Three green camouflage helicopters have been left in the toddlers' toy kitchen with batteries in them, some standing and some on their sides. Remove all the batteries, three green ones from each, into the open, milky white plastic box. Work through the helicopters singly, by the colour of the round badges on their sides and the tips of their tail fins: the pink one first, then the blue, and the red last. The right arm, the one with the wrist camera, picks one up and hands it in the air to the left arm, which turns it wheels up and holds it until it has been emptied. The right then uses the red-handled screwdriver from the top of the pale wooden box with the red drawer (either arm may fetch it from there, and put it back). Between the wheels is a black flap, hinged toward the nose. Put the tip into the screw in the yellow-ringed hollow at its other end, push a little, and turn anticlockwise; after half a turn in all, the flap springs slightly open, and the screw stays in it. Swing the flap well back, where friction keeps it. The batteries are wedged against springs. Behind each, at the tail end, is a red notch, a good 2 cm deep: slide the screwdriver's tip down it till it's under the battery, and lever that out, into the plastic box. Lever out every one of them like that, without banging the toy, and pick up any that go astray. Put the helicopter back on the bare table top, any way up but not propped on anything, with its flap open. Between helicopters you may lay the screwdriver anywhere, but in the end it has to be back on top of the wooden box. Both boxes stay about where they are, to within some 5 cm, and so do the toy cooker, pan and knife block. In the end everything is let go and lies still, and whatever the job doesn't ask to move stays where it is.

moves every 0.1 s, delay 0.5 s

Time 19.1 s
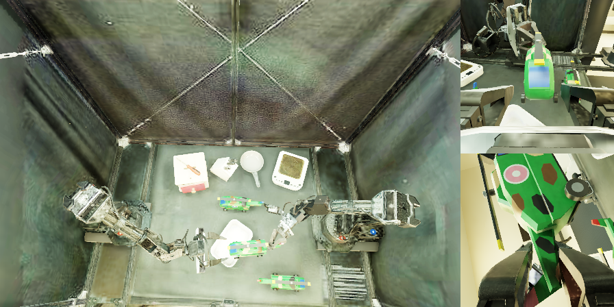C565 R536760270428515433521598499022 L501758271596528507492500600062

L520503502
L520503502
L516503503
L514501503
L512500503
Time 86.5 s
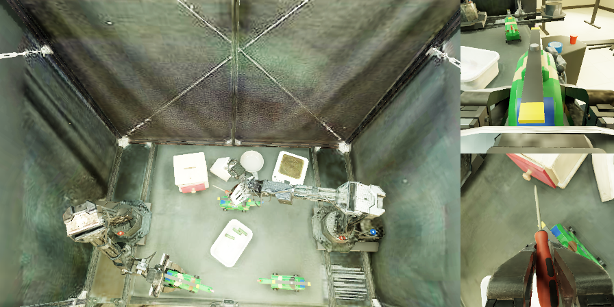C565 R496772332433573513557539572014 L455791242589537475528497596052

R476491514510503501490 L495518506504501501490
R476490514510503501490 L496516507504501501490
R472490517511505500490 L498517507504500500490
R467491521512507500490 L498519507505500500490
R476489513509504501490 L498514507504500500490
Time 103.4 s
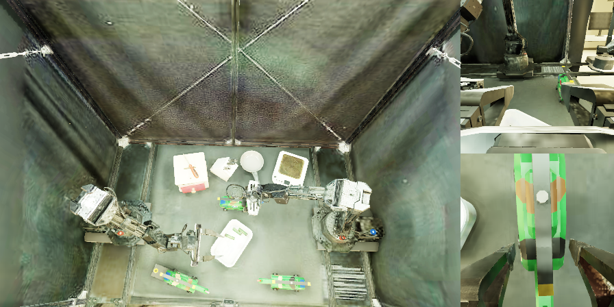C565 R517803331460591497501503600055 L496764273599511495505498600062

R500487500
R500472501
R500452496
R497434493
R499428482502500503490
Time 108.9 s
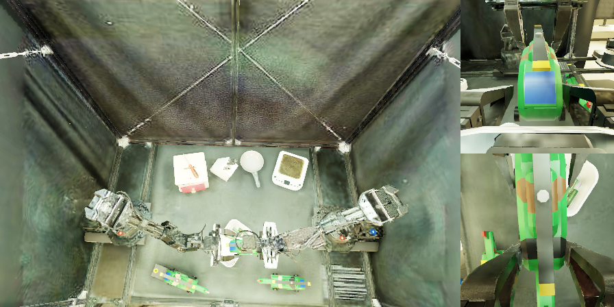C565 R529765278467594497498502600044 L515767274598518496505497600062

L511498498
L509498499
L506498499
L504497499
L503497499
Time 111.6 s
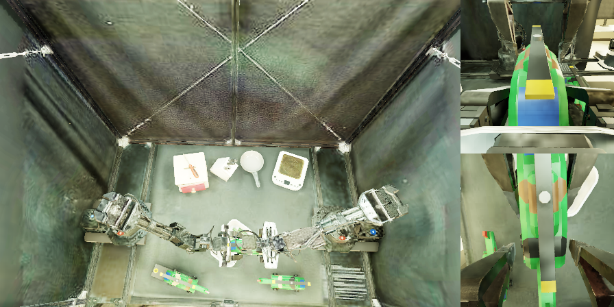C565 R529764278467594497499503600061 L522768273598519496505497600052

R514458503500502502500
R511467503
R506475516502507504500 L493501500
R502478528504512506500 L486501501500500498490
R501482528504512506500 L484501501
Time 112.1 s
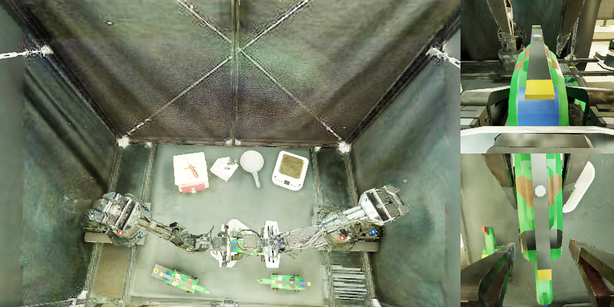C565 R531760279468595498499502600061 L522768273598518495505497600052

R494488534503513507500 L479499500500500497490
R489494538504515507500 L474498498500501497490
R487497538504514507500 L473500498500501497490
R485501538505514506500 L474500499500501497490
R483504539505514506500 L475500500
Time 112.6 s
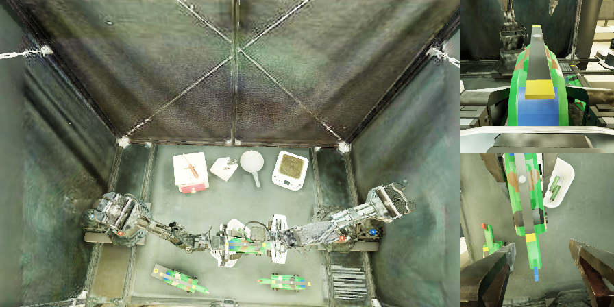C565 R535748284464593503507499600061 L520769274598518496504497600052

R481506540505514506500 L475501500500501498490
R479508540505514506500 L482501499513502498490
R478509539504513506500 L490501499527504498490
R477509538504512505500 L495500498535505499490
R483507529504509504500 L496501499526503499490
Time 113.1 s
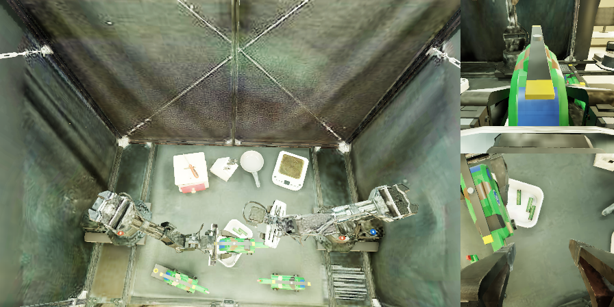C565 R529745298456588516527496596061 L511769275599513496504497600052

R481505527504508505500 L496502499526503500490
R477505528504509506500 L496501499531503499490
R473506534504510506500 L496503498535504500490
R480504527503508505500 L496503498525503500490
R479504526503507505500 L497504499525503500490
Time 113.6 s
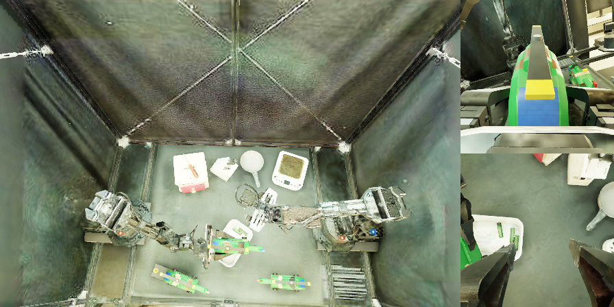C565 R519749313453583529544493589061 L506770275599511496507467594052

R475504527503508506500 L497504500530503500490
R472506531504509506500 L497505499535504500490
R480504525503507505500 L497505499525503501490
R478503524504506505482 L496506499526503501490
R475505527504507505482 L496506499531503501490
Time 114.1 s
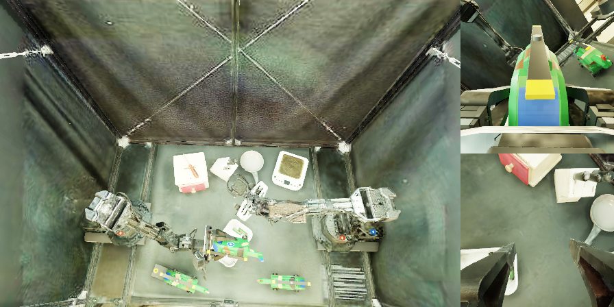C565 R510752324452579539555492583061 L506771276599510497509429569052

R471507530504508506489 L496506498535504501490
R479503524503506505500 L497507499525503501490
R478504523503505505500 L497507499525503501490
R474504524503505505500 L497507499530503501490
R471506528504506506500 L497507499535503501490
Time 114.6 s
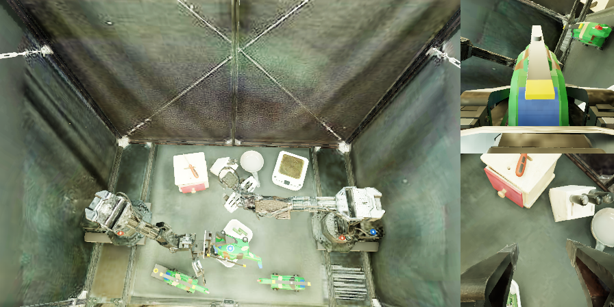C565 R499756334452574547564493577050 L506771278600509497510405528052

R479502523503505505500 L497507499525503501490
R478502522503505505500 L496508499525503501490
R474503524503506505500 L497507500530503500490
R470505527504506506500 L496508500535503501490
R479502522503505504500 L497507500525502501490
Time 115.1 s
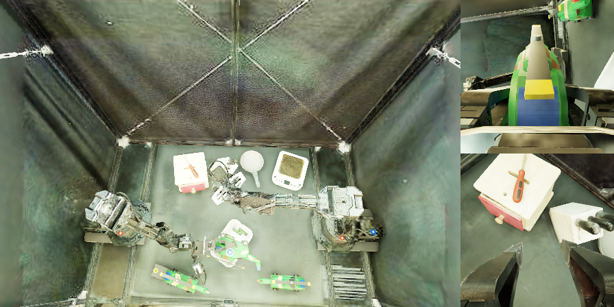C565 R487761344452569554570494571044 L506770280600508497508403479052

R479502522503505504500 L497508500525503501490
R475501522503505505500 L497507500529503501490
R474503523503505505500 L497507500530503501490
R479500522503505505500 L497508502526502501490
R483497518503504504500 L497507502514501502490
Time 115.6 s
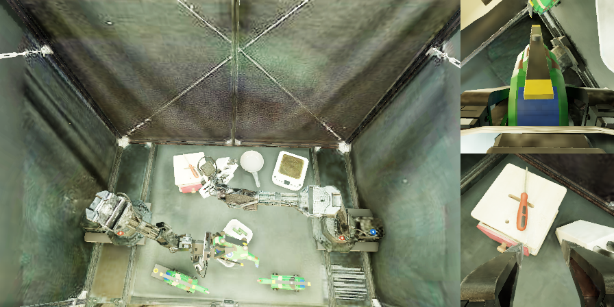C565 R475767352452564560575495566044 L506769281600508497504423437052

R487494516502503504500 L497508502506500502490
R489494513502503503500 L497507503
R492492512502503503500 L497507503
R494491510502502503500 L497507503
R494490509502501503500 L497507502
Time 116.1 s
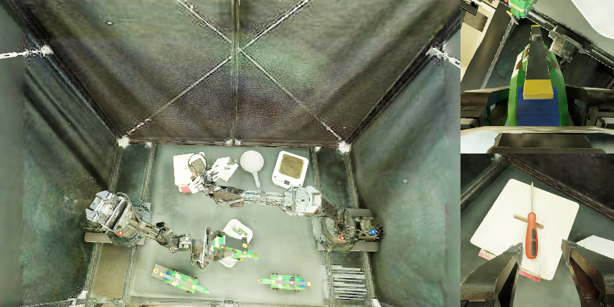C565 R464772359453561564579496562044 L506768281600507496500454411052

R495490510502502503500 L498505502
R495491510502502502500 L499504501
R496491510502502502500 L499503501
R498489508 L500502501
R501487506
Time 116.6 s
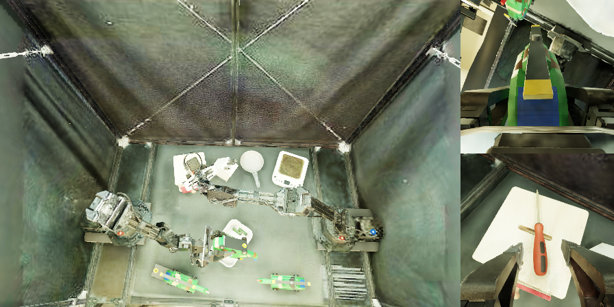C565 R459774362453559566580497560044 L506769281600508496500457410052

R502487506
R502486506
R502487506
R502487505
R501489503
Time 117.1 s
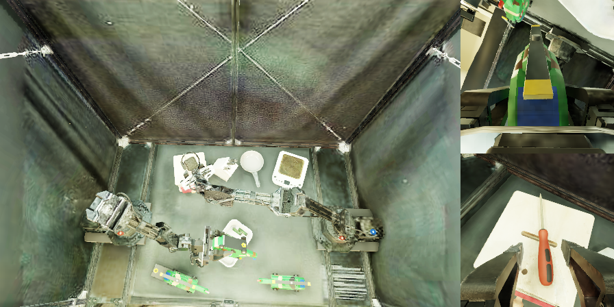C565 R456776364454558567581497559044 L505770282600509497501458409052

R501489501
R500491500
R500492500
R500497500
R500498499
hold
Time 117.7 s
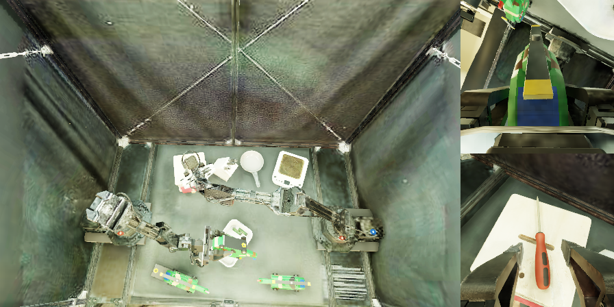C565 R457775365454557568581497558044 L506770282600509497501458409052

hold
hold
hold
hold
hold
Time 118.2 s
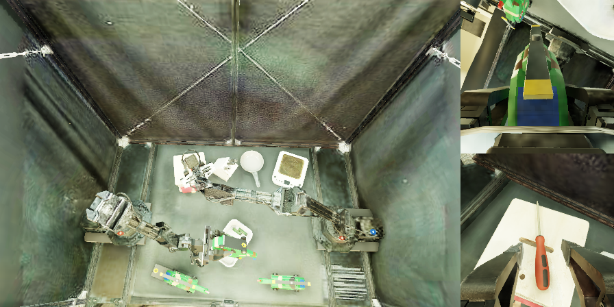C565 R457772366453556568581497558044 L506770282600509497501458409052

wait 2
R500502499
R497510504
R494517508
R493526511
R493530511
R494527509
R495522506
R496518505
R498516504
R498516503
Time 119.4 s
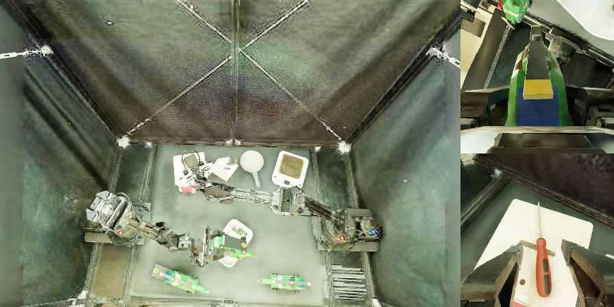C565 R455776367453556568581498558044 L506770282600509497501458409052

R499518502
R499520502
R500520502
R500521501
R501518502
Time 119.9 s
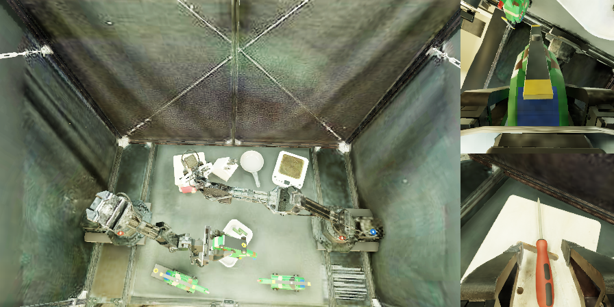C565 R454781369453556568581498558044 L506770282600509497501458409052

R502516501
R502516501
R502515502
R501513501
R501512501
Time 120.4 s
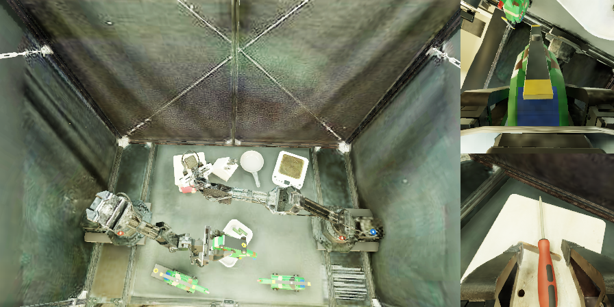C565 R453783369452555568581499558044 L506770282600509497501458409052

R500508501
R500503501
hold
hold
hold
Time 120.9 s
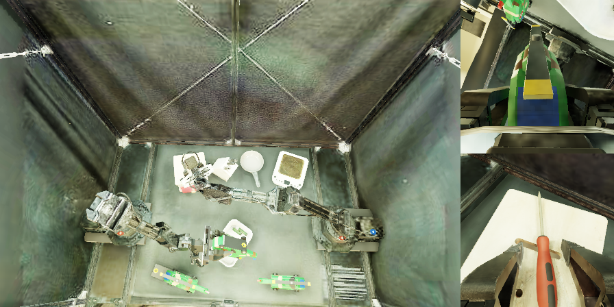C565 R454785370453556568581498558044 L506770282600509497501458409052

hold
R501502500
hold
R500501500499499500460
R500501501500499500460
R502501501500500500470
R502501501500500499487
R502501501500500499487
R502500501500500500487
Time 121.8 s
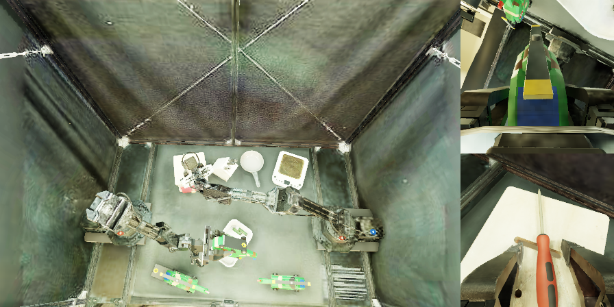C565 R454786370453556568581498558036 L506770282600509497501458409052

R504488497499501500490
R507476493
R513464484491504501490
R516452475486505504490
R517448470482506506490
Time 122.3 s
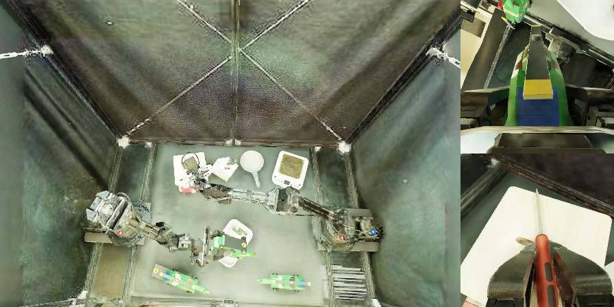C565 R453786369452556568581498559013 L506770282600509497501458409052

R517454467481506506490
R517461467480506505490
R517465466480506505490
R518466466480506505490
R518467466480507505490
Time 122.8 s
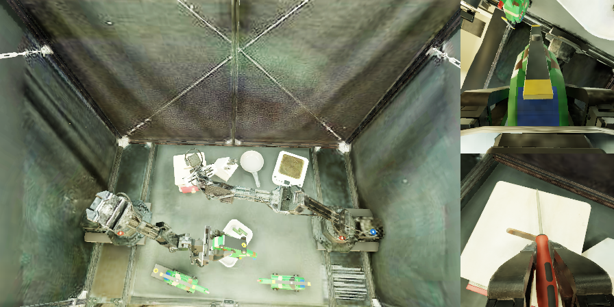C565 R460780366458565563585503552013 L506770282600509497501458409052

R518469467480507506490
R519471469480507505490
R520470471480508506490
R520472472480508505490
R520473471480508505490
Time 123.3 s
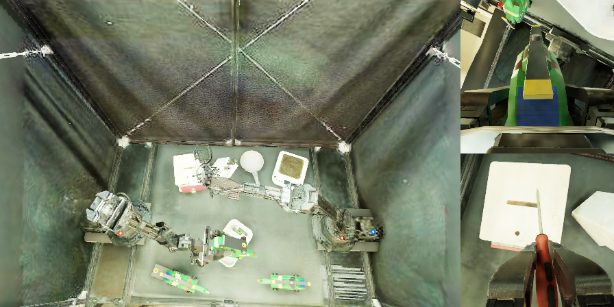C565 R469770353463581545591520537013 L506770282600509497501458409052

R520475471480507505490
R520476471480507505490
R520476471480507505490
R519479471479508505490
R519480470479508505490
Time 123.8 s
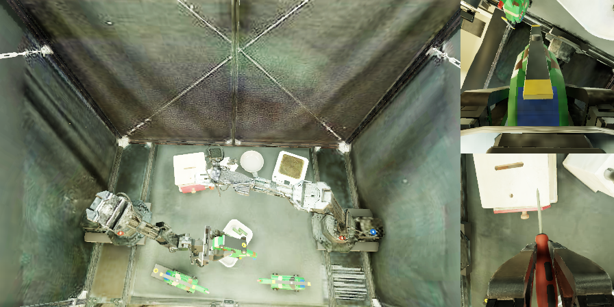C565 R478762339465591523593532515013 L506770282600509497501458409052

R520482471480507504490
R520482470480507504490
R520483471479507505490
R519484471479508505490
R518486472479508505490
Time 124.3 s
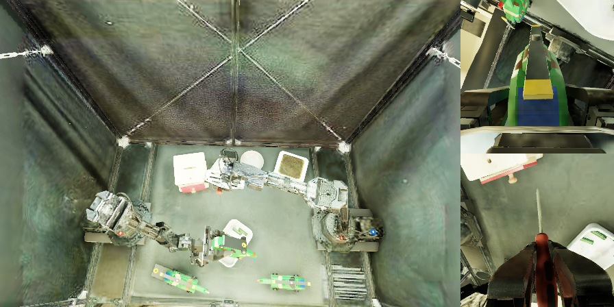C565 R487754327463593499592537491013 L506770282600509497501458409052

R518487470479508504490
R518488471479508504490
R519489471479507504490
R519490472479508504490
R518492472478508504490
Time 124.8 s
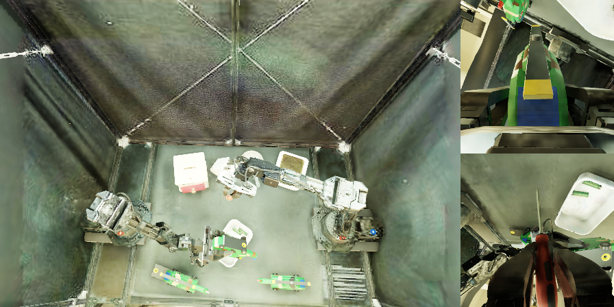C565 R497748315458587476588534467013 L506770282600509497501458409052

R518493472478508504490
R518494472479508503490
R518494472478508503490
R518495472478508503490
R516500474479508503490
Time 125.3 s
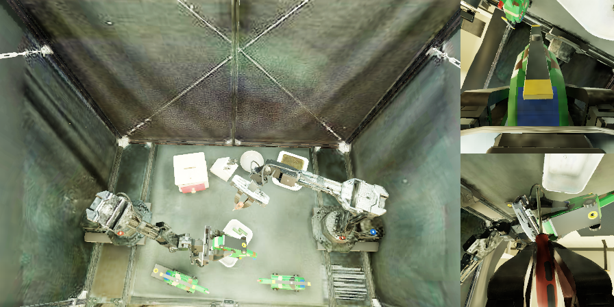C565 R506743304450575456581523447013 L506770282600509497501458409052

R512502477482507503490
R509503481485505502490
R504502487491503501490
R499504489494501501490
R497506489496500501490
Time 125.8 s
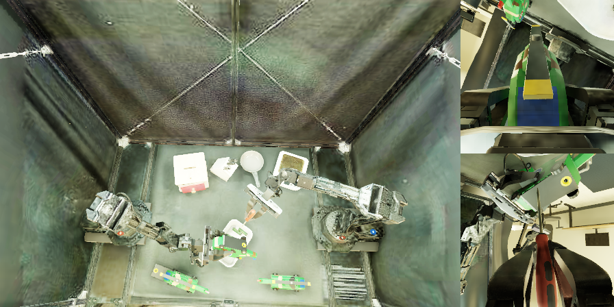C565 R515740293441556442572506431013 L506770282600509497501458409052

R496507488496500501490
R496508488497500500490
R497507488497499500490
R497507489497499500490
R497506489496499500490
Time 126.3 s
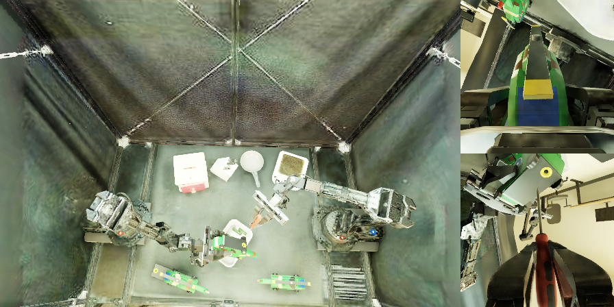C565 R518741289435546440567497426013 L506770282600509497501458409052

R496505490497499500490
R496504492
R497503493
R497503494
R497502494
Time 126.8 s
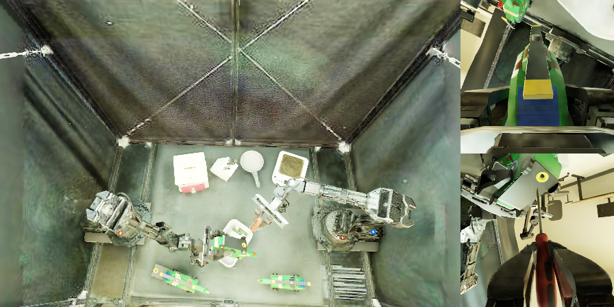C565 R518743286434543439566495425013 L506770282600509497501458409052

R497502495
R498501497
hold
hold
hold
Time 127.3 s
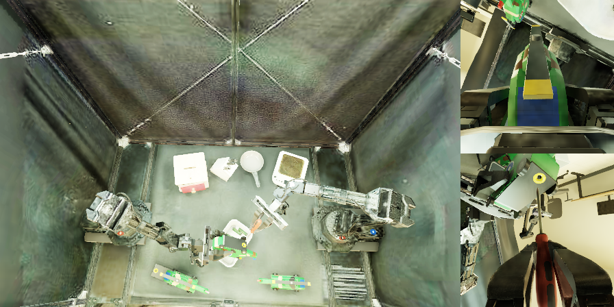C565 R518744285434542438566494425013 L506770282600509497501458409052

R499498501
hold
R500502500500501501490
R501505500499502502490
R502508499499502502490
R503509499
R502509497
R500508496
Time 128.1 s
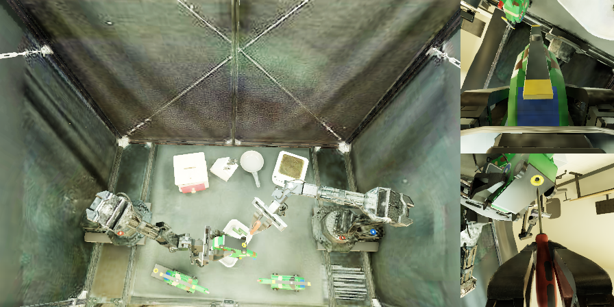C565 R518745284434542438566493425013 L506770282600509497501458409052

R500509496
R500507498
R501505499
R502504499
R502503499
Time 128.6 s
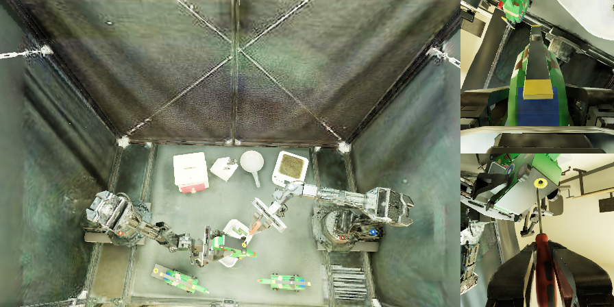C565 R517747284432540439565495424013 L506770282600509497501458409052

R502504500
R502504499
R502503500
R502502500
hold
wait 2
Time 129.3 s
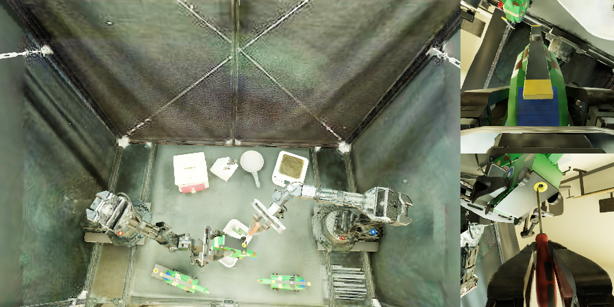C565 R517748283432540439565494424013 L506770282600509497501458409052

hold
R500503498499500501490
R499505497498500502490
R499507496497500502490
R499505497
R499503499502493504490
R500501499506486507490
R500500499508482509490
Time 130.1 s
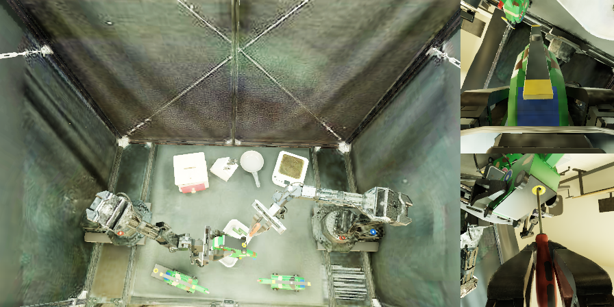C565 R517749283432539438565494424013 L506770282600509497501458409052

R500499499508480509490
R500499500509480509490
R500498500509480509490
R501499499509480510490
R501499500509479510490
